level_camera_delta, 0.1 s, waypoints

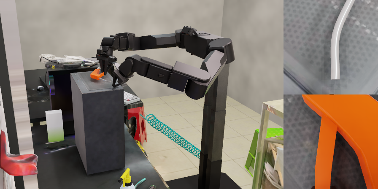R -201 509 1734, -15 86 -48, -94 2 33, 11. L -133 522 1565, -55 77 31, 50 1 87, 0. Camera 993, 0 34 94, 100 0 0

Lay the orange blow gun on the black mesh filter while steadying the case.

R494512495501501502489 L501504501499501497500
